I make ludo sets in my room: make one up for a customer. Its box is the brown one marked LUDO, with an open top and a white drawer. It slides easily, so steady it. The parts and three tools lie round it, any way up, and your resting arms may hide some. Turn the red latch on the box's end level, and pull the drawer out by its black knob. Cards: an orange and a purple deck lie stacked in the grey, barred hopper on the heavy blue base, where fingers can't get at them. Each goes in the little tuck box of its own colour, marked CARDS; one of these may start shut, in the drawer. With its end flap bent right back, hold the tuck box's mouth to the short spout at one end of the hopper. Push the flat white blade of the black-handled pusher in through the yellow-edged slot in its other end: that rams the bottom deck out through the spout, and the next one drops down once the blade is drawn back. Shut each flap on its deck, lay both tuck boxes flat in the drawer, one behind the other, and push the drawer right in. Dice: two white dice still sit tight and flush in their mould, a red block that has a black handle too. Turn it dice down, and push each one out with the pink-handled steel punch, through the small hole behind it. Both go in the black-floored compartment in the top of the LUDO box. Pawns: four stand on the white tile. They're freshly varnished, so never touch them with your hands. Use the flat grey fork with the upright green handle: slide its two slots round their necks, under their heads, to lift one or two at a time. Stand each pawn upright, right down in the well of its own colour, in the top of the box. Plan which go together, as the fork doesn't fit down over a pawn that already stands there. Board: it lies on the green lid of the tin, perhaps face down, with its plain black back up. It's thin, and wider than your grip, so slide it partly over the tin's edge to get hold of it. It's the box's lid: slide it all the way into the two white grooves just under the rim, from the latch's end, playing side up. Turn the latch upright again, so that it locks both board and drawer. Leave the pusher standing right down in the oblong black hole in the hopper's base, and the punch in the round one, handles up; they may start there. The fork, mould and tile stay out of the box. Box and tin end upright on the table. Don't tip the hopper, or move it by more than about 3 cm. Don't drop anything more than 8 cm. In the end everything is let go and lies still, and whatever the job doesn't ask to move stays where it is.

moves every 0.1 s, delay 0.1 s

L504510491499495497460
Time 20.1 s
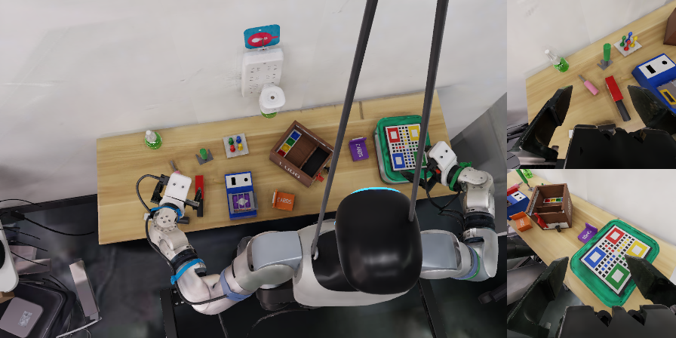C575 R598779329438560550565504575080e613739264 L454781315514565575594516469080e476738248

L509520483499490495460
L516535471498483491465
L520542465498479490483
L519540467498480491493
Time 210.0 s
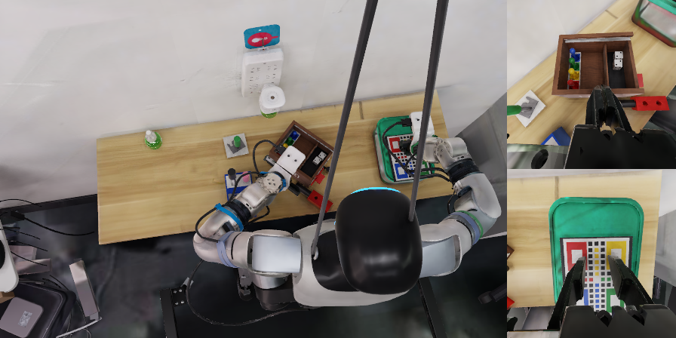C575 R600790343495591540599500511029e613729289 L525789329546569556577500437000e477741275

R500506490496500501500 L498506494
R500506491496500500500 L498506495
R501506491496500500500 L498506495
R500506492497500500500 L498506494
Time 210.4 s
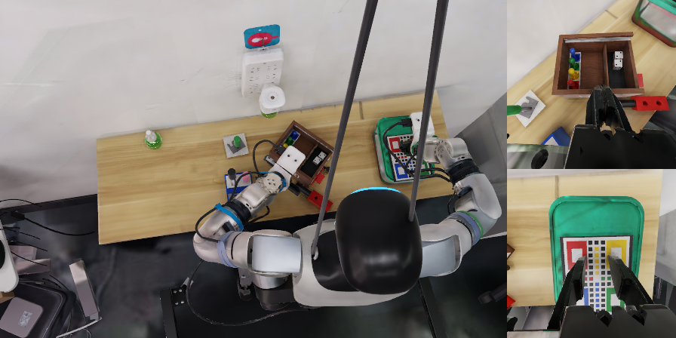C575 R600790343495592540599501510029e613729289 L525789329546569556577500437000e477741275

R500501495 L498505494
R500496498499500499500 L498506494
R498494506 L498506494
R497492517499499500500 L498506494
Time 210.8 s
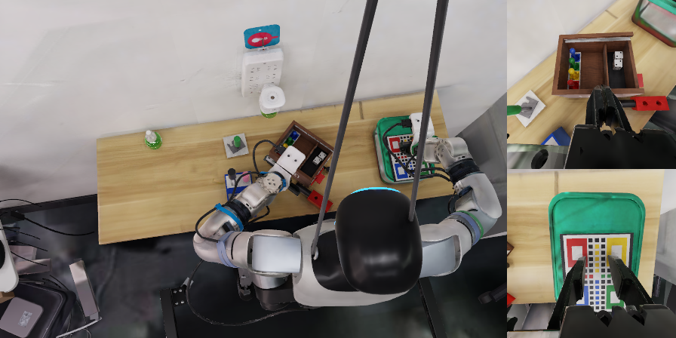C575 R600790342496593537599500511029e611728291 L525789329546569556577500437000e477741275

R496494527 L498506494
R498500527498500500500 L498506494
R501505521 L498506494
R502508515 L498506494
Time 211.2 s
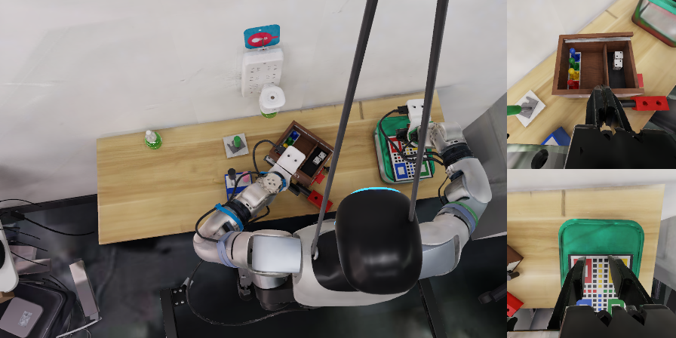C575 R597788352494593536599502512029e607727298 L525789329546569556577500437000e477741275

R505511507 L498506494
R502510505 L498506494
R501508502 L498506494
R500508500501499499500 L498506494
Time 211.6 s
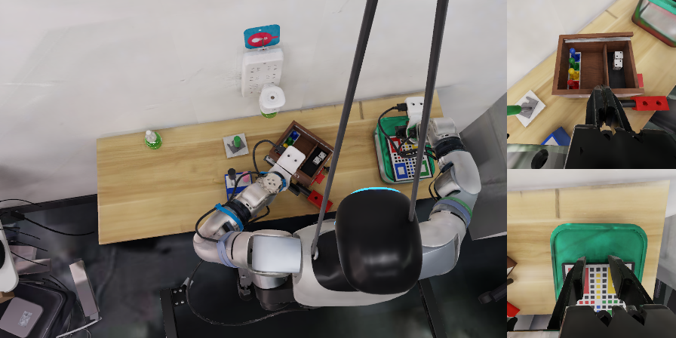C575 R599791353494594535599502511029e603727301 L525789329546569556577500437000e477741275

R499507495499499499500 L498506494
R500507490497499499500 L498506494
R500507485495499498500 L498506494
R502507480493500498500 L498506494
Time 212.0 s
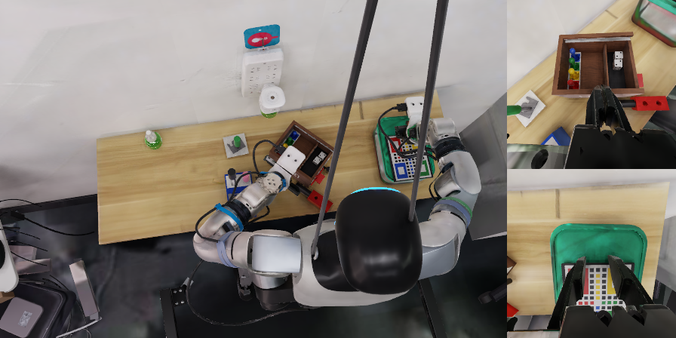C575 R599792353494593536599501512029e603727300 L525789329546569556577500437000e477741275

R502507477492500499500 L498506494
R503507477491500499500 L498506494
R501507478492500499500 L498506494
R502508481493500499500 L498506494
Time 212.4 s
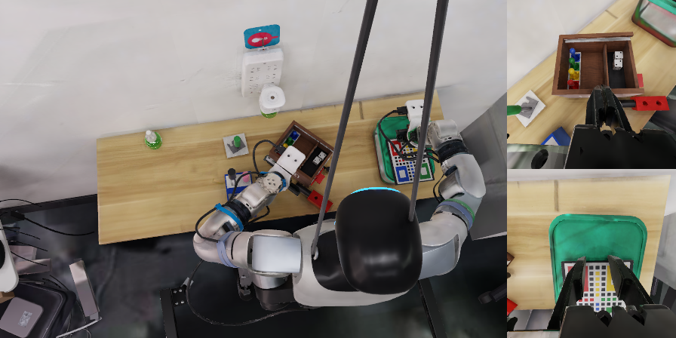C575 R599791349496594533599500513029e605727299 L525789329546569556577500437000e477741275

R501508482493501500500 L498506494
R502508481493501500500 L498506494
R502508479492501500500 L498506494
R502508478492500500500 L498506494
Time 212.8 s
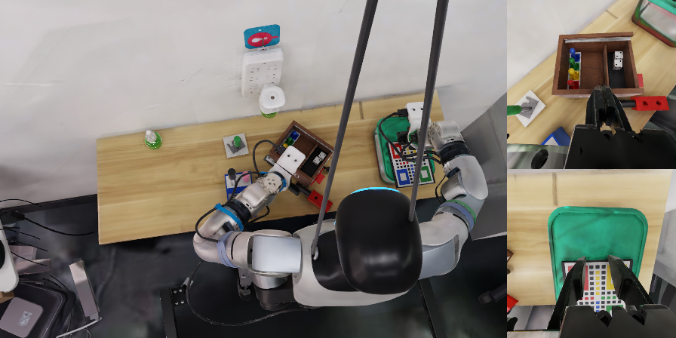C575 R599791347496595531599500512029e607727298 L525789329546569556577500437000e477741275

R501509481492500500500 L498506494
R501508484494500500500 L498506494
R501508488495500500500 L498506494
R499506491496500500500 L498506494
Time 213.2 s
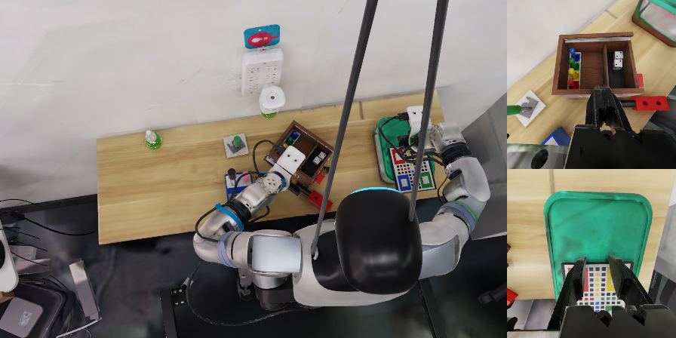C575 R600791344496596527599500512029e607727297 L525789329546569556577500437000e477741275

R500506491496500500500 L498506494
R500506491496500500500 L498506494
R500506491497500500500 L498506494
R500506491497500499500 L498506494
R500505495496500500500 L498506494
R499503500496500500500 L498506494
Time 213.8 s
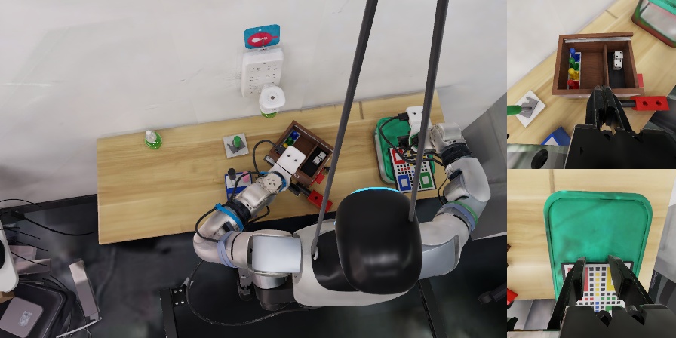C575 R600791344496596527599500512029e607727297 L525789329546569556577500437000e477741275

R499499503497500500500 L498506494
R498495507 L498506494
R498486505 L498506494
R499478502501499498500 L498506494
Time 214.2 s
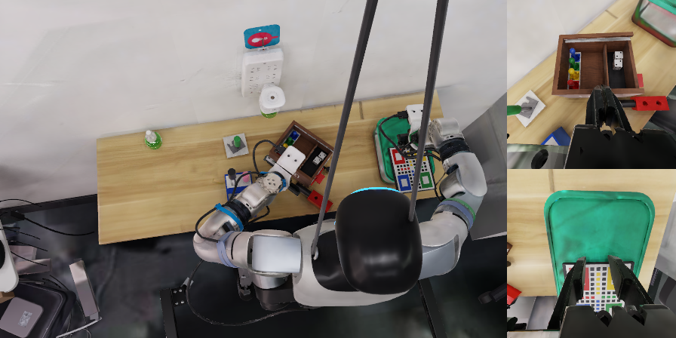C575 R600790345496597523599501512029e607726298 L525789329546569556577500437000e477741275

R500474491508493492500 L498506494
R499473483515487486500 L498506494
R496468479523481480500 L498506494
R491462482528477478500 L498506494
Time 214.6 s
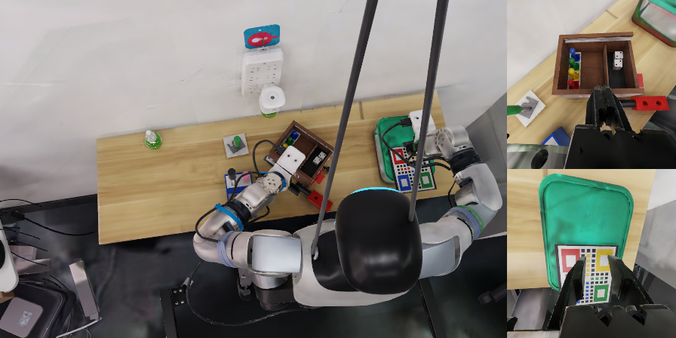C575 R604785338509595529597485520029e613725291 L525789329546569556577500437000e477741275

R491461482531476477500 L498506494
R493463481531476476500 L498506494
R494471480531476476500 L498506494
R495478479531476476500 L498506494
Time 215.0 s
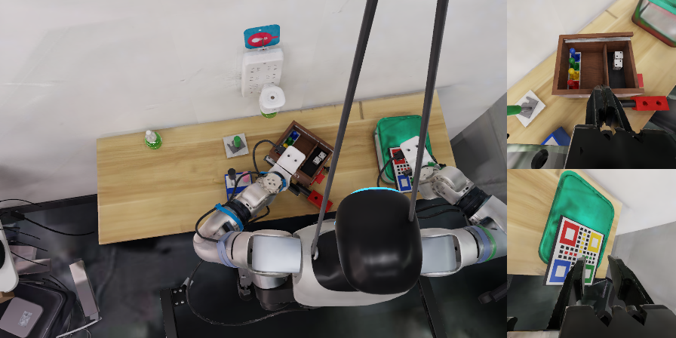C575 R604776327523577559578449536029e621723274 L525789329546569556577500437000e477741275

R495491477530476475500 L498506494
R495499476531476475500 L498506494
R495510473530475474500 L498506494
R495518470528475474500 L498506494
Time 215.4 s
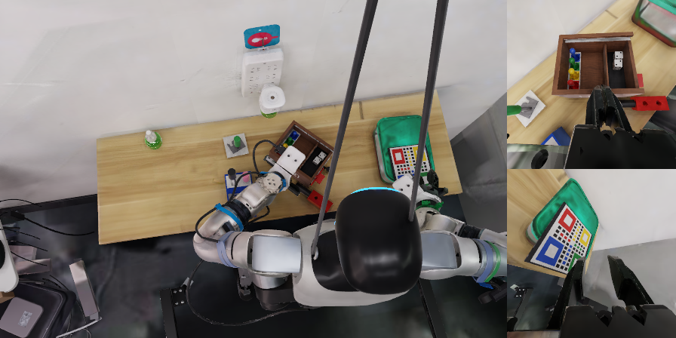C575 R606775318524546586547417531029e622724263 L525789329546569556577500437000e477741275

R495522469525475474500 L498506494
R496525467523477475500 L498506494
R498523472517481480500 L498506494
R499522477512485484500 L498506494
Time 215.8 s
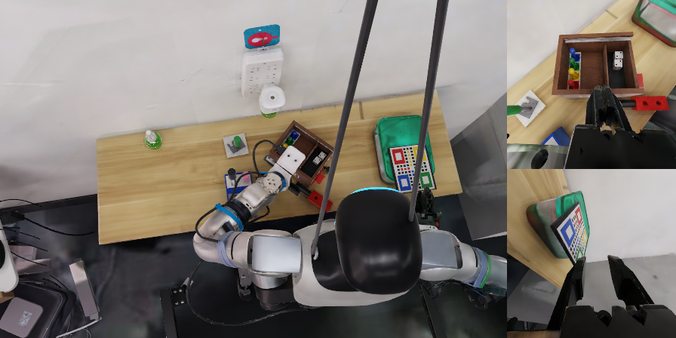C575 R605783310510511599513401510029e616734258 L525789329546569556577500437000e477741275

R499522491507490491500e477524495 L498506494
R498525501503494495500e474525500 L498506494
R500517502501497498500 L498506494
R502510498 L498506494
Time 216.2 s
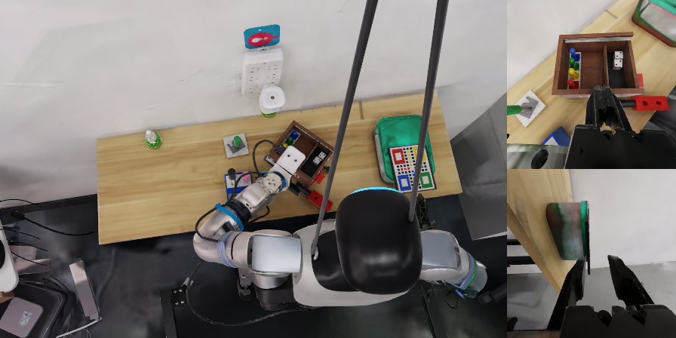C575 R605790309500499600501400499029e608743258 L525789329546569556577500437000e477741275

R501504494 L498506494
R498503494 L498506494
R497503494 L498506494
R497503494 L498506494
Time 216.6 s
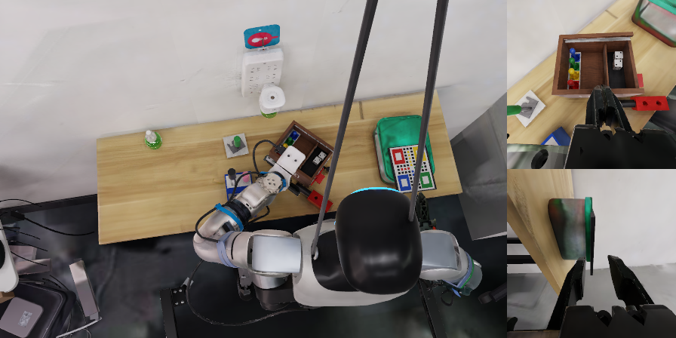C575 R606791310499499600499400499029e607744259 L525789329546569556577500437000e477741275

R498502495 L498506494
R499501497 L498506494
R499501498 L498506494
L498506494
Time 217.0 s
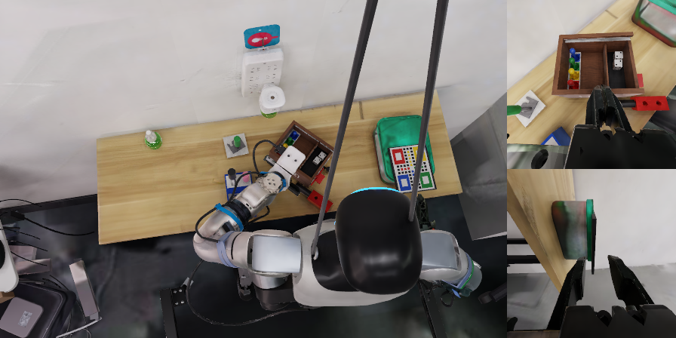C575 R605791309499500600500400500029e606744258 L525789329546569556577500437000e477741275

L498506494
L498506494
R500501506 L498506494
R501502511499499500500 L498506494
R501503513 L498506494
